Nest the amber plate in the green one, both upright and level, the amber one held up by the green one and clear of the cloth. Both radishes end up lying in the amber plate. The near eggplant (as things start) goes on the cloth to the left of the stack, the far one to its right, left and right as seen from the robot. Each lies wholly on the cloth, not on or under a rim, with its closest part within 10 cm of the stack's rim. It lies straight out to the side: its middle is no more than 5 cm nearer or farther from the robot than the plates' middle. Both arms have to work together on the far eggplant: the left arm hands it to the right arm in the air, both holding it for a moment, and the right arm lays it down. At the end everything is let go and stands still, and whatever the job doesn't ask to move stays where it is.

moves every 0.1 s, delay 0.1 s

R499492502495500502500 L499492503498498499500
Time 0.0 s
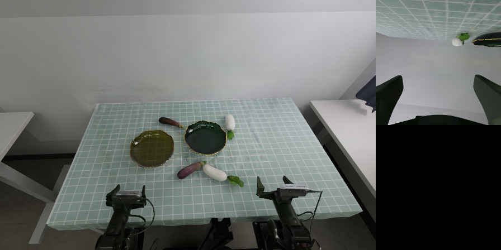C550 R590679323504527596400509502100 L443684315502537593400498503100

R498484503490500503500 L498483507496496497500
R496473509485500506500 L495472516494494495495
R495466513482500507500 L494464523493492493495
R494466519482500508500 L491466531491491491492
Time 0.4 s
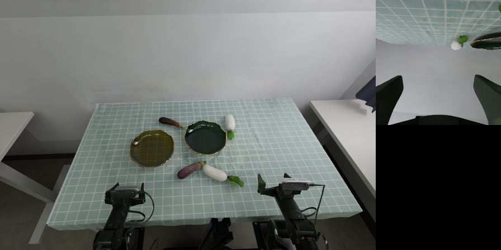C550 R590673324503539592400506501100 L441681317499544590400500499097

R493469523482500507500 L489470535489490490492
R493473528483500507495 L487480539487490488492
R493476531485500507495 L486487540486490487492
R494479533486500505495 L486498540485493487492
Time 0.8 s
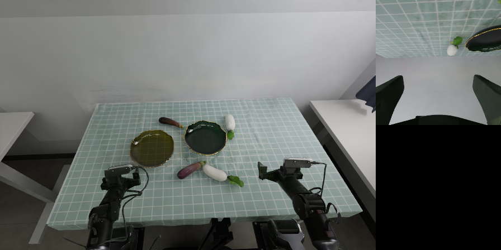C550 R587662332500556583400498501097 L437673328494557582401510486085

R493482535487499505500 L486505539484493486492
R493485537488499505500 L486511537483495485492
R493488538489499506500 L487515536483495484492
R493491540491499505500 L488519534484497483492
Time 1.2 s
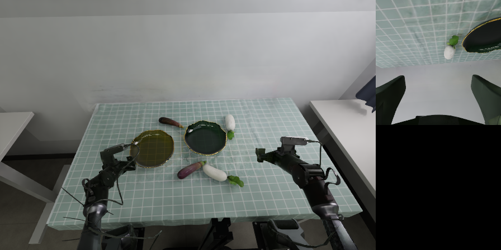C550 R585656344496567574400493501093 L431675340498572569406522475074

R493493540491499504500 L489522532484498482492
R494495541492499504500 L491523529486499480492
R494498541492500504500 L492524527487499479492
R493500541493500505500 L494524524488500478492
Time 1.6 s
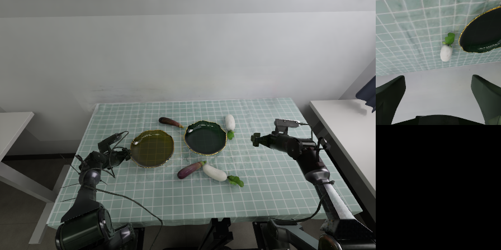C550 R582654357492574566401489501093 L426685350513583554413535466062

R493502541494500504500 L495524523489500477492
R492505541494499504495 L497520519491501479492
R492507540494499504495 L499516515493502480492
R493509540495499504500 L502508509496502487492
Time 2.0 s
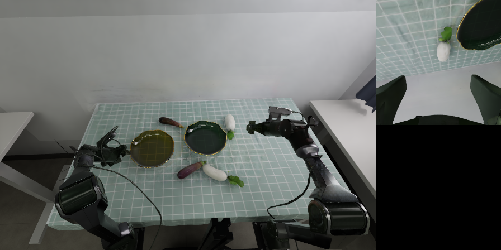C550 R580655371489578561401485502090 L423694357532584543424550459050

R492510540495499504500 L503501506499501493492
R492512539496499504500 L503497504501501497494
R492514539496500504500 L502496503
R492516538497500504500 L502496503
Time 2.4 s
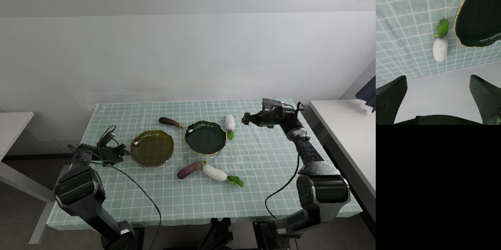C550 R578659385486581557402481503089 L423696358538583541427554458041

R493517538497500504500 L502496503
R493519537497500503500 L502497502
R492519536497499503500 L501498501
R492521535498500503495
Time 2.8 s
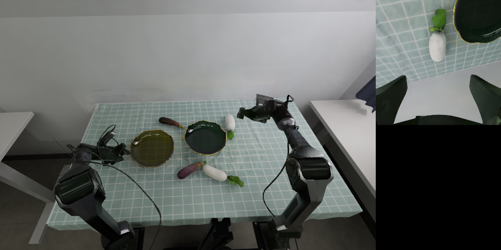C550 R576666397483582554403478504089 L423695358540582542428556459041

R492523534498500504495
R492524533498500504500
R493524533499500504500
R493526532499500503500
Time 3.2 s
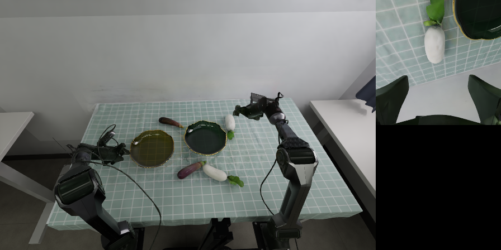C550 R574674409481583552403474505084 L423695358540582542428556459041

R493526529499500503500
R494518520
R494515517
R494512516501500502500
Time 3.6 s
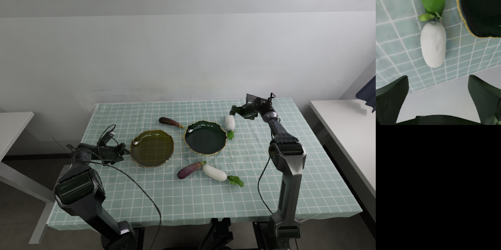C550 R572683417479583551404472506084 L423695358540582542428556459041

R495512516
R495512514
R496509513501500502500
R496506511
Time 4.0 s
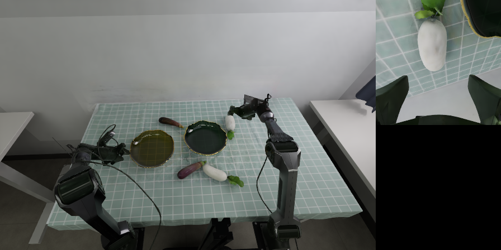C550 R571688421478583550404471506084 L423695358540582542428556459041

R496504510
R497504508
R497504508
R497505508502501501500
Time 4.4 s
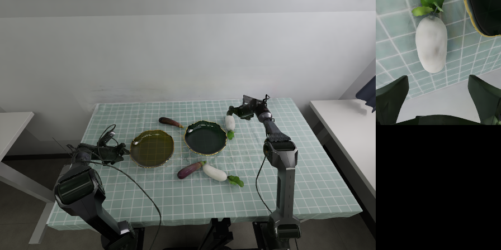C550 R571691423477583550405470506084 L423695358540582542428556459041

R497503507
R497500506
R497499504
R498498503
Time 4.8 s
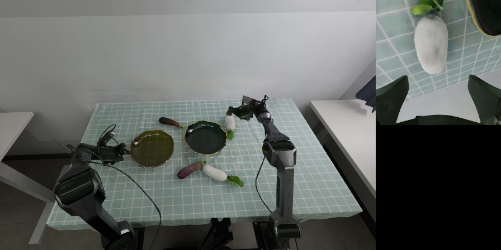C550 R570692424477583551405470506084 L423695358540582542428556459041

R498498503
R498498504
R498498503
R499498502
hold
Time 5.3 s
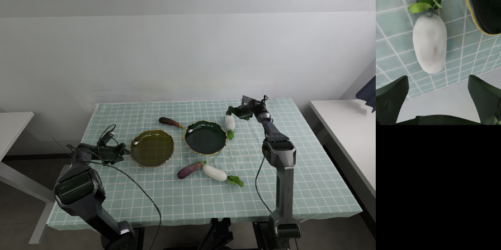C550 R570692425477582552405469506084 L423695358540582542428556459041

hold
hold
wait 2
R499512500 L501510504
R499523501500501500500 L503519508500502500500
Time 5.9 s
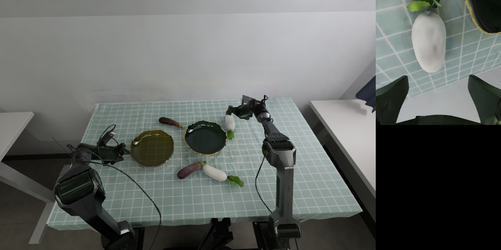C550 R570692425477582552405469506084 L423695358540582542428556459041

R498533503499502500500 L505526512
R496539504 L506528513
R496534504 L508523511
R496528504 L508519508
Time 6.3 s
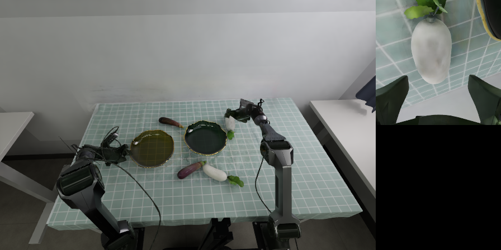C550 R569701427477582553405469508084 L424703362541581541428557460041

R497520504 L508516504
R498514504 L507514502
R499508504 L506512501
R499505503 L505510500
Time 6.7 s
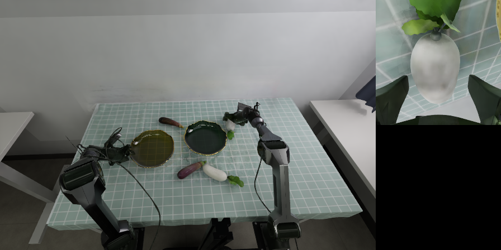C550 R568708428478583552405469509084 L426707364541581542428557461041

R499502502 L504507499
L503506498
R500500500500500500460 L503505497499500500460
R500500500500500500460 L502504497499500500460
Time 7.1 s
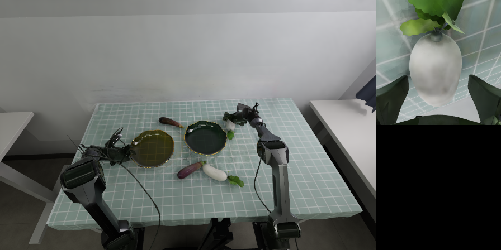C550 R568709429478582552405469509077 L427708365541581542428557461033

R500500500500500500460 L502504497499500501475
R500500500500500500460 L502505497498500501495
R500500500500500500460 L502502498
R500500500500500500460 L502501498
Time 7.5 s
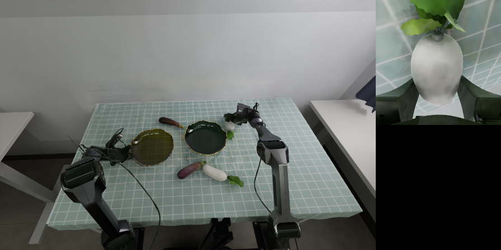C550 R568709429478582552405469509051 L427708365540582542427556461004

L502501498
L502489498499503500496
L503477498500506500496
L508466501500509500496
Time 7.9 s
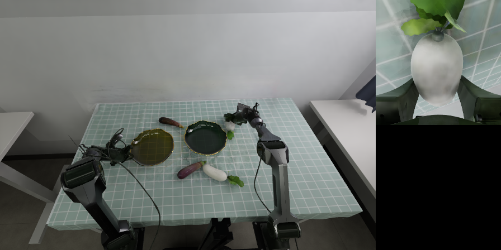C550 R568709429478582552405469509051 L427708364540582540427555460004

L513457505502510500496
L522458511502508500496
L529464513502507500496
L534473515502505500496
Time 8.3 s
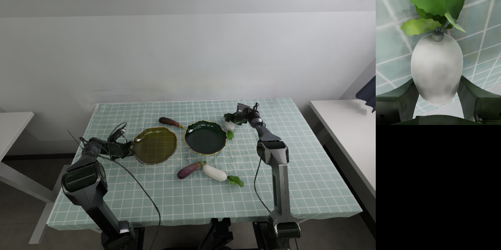C550 R568709429478582552405469509051 L432699365544583535423554467004

L537478515502504499496
L537482516503503499496
L537483518503503500496
L536485520504502500496
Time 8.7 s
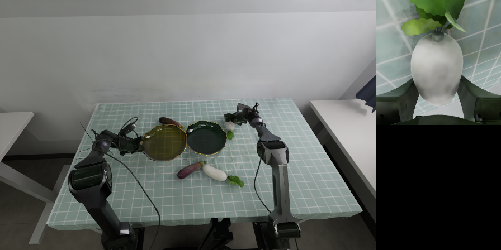C550 R568709429478582552405469509051 L445695368546583530421554472004

L536486521504502500496
L535488522503502500496
L536489522503502500496
L536489521503501500496
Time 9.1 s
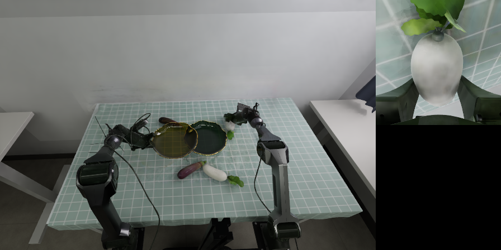C550 R568709429478582552405469509051 L458694373548583528419554476004

L536488521503501500496
L536488522503501499496
L536487522503502499496
L537487522504502499496
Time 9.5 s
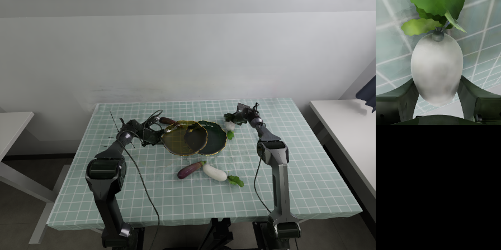C550 R568709429478582552405469509051 L471693378548584526418554479004

L537487521504502499496
L538487520503502499496
L538487521503502499496
L538488520503502499496
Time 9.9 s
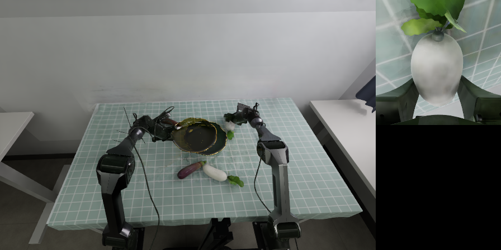C550 R568709429478582552405469509051 L483693384549584524417553483004

L538489518502503499496
L525490514502502499496
L521495512
L519498512503500499496
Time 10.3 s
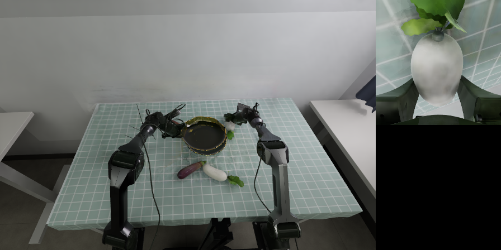C550 R568709429478582552405469509051 L495693388549584522416553487004

L517499514503499498496
L512500513504499498496
L507500512504499498496
L504498512505498498496
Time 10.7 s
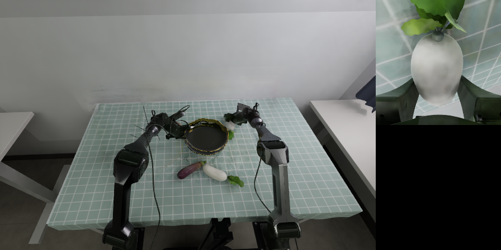C550 R568709429478582552405469509051 L499698389549585520416552486004

L502496511505498498496
L502495510505499498496
L502497508504499498496
L502499507503499497496
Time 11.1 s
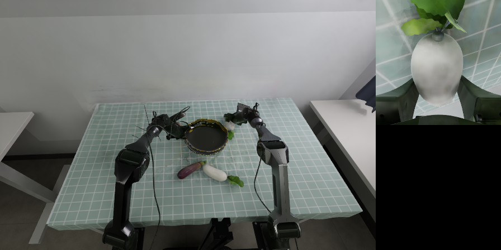C550 R568709429478582552405469509051 L499700390548585521415551486004

L502498507503499497496
L502496507504499497496
L502493508504499498496
L501491508504499498496
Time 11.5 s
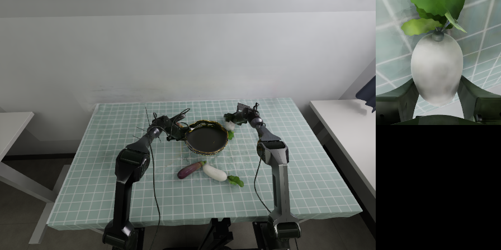C550 R568709429478582552405469509051 L499703389549585521416552486004

L502490508504499498496
L502490508504499498496
L501489508504499498496
L501490507503499498496
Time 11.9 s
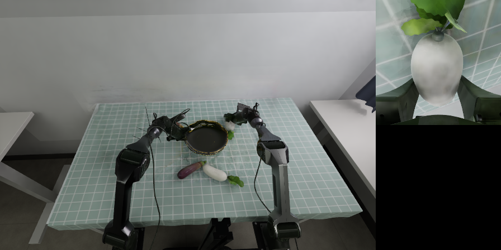C550 R568709429478582552405469509051 L499703390549585521416552487004

L501491506502499498496
L501492505
L501494503
L500497501
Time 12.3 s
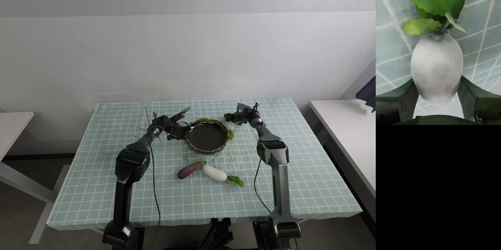C550 R568709429478582552405469509051 L500702391550584523416553487004

hold
hold
R501488498500497500506 L498501503504503502506
R501477496500495500500 L496502507507505504500
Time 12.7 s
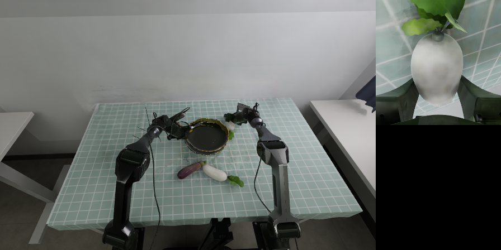C550 R568709429477582552405469508051 L500701391550583523416554488004

R499466491500493500500 L497502506506505503500
R498458489500492500500 L497503503503503502500
R493455486501491500500 L497503501501501502534
R488457483501490500500 L497504501500500501534
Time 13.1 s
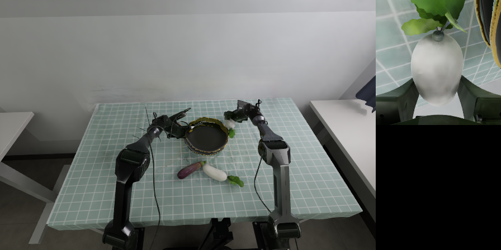C550 R566701427473582550405469501051 L500701393550583526415553495010

R480467480500489500500 L497504500500500501521
R472476477499488500500 L497505499
R466487475498488499500 L490496496
R462493474498489499500 L482486494
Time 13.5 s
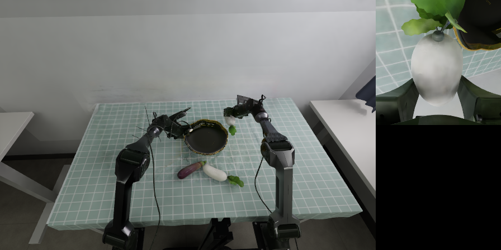C550 R560690422468581549406469490051 L500700393550582527415553495037

R462495475498490500500 L475484498498497501500
R463495476499490500500 L472487501497494500500
R464496478500490500500 L473496506495486499500
R464497479501490500500 L475501510494480498500
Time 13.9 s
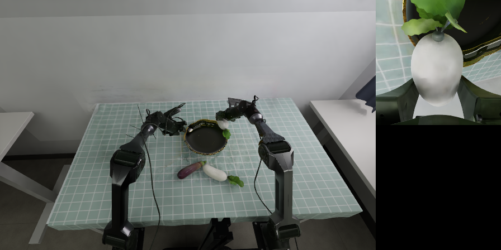C550 R548689414463583543407469480051 L493693395549581531416554492037

R465503482501491500500 L477506514494477497506
R467509485501491500500 L476508518494475496506
R475519490501494500500 L474510522495475496506
R482526495 L473512524494474496500
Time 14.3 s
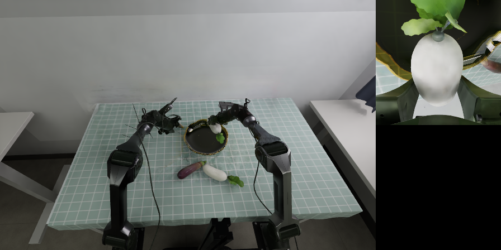C550 R536691408459582539410469470051 L486692400544581539424557469043

R489528499 L474513526495475497500
R495529501 L474513527495474497500
R499524501 L474513527495474497505
R500519500 L473513527495474496505
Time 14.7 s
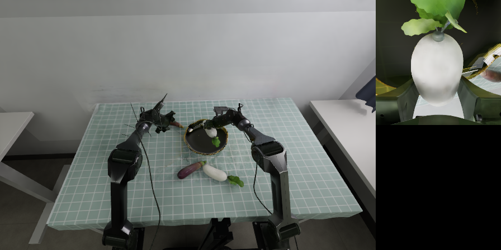C550 R532699408458582539411469468051 L478693409535581548438558447046

R500514499 L473513527495475496505
R500510499 L474513525496475496500
R501508499 L481512517496483498500
R501506498 L483512514496485499500
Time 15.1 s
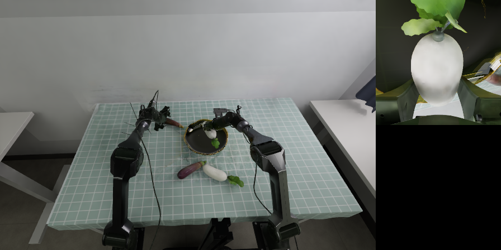C550 R531703408458582539410469468051 L470695417525580554459559431051

R501505498 L484512513496487499500
R501504498 L485512511496486499500
R501504498 L485513508495488499500
R501504498 L487513506495490500505
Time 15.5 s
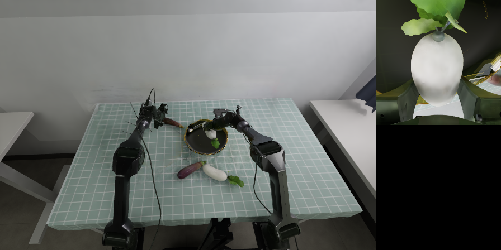C550 R532703408458582539410469468051 L466695422519580557472560425051

R501503498 L489513505496492500500
L489513504496493501500
L490513504496493501500
L490512504496493501500
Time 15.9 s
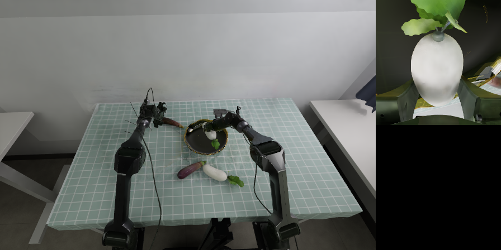C550 R532704408458582539410469468051 L463695425515581557479559422055

L490512503496493500500
L492512500496495501500
L493512498496497501500
L495511498497499502500
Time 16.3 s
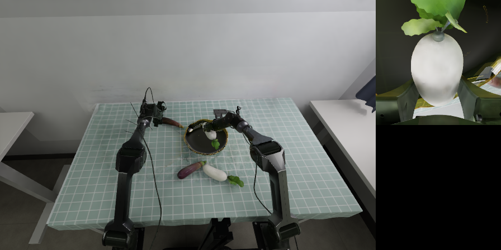C550 R532704408458582539410469468051 L462696427513581557485559420055

L496511498497500502500
L496511498497499502500
L496511497497500502500
L496509497
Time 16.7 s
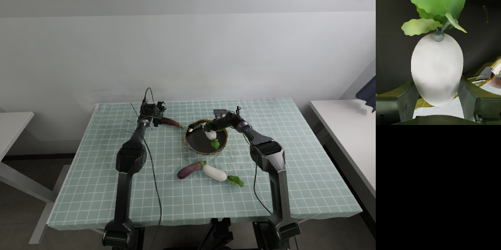C550 R532704408458582539410469468051 L461697427512582557485558420055

L498506498
L498505498
L499504499
L500503499
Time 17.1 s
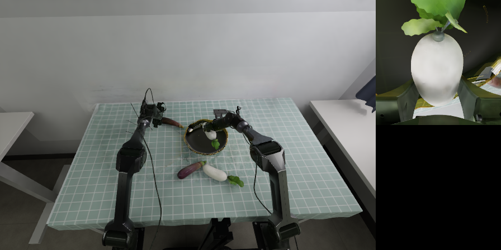C550 R532704408458582539410469468051 L461698426511582555484557419055

L500502499
hold
hold
hold
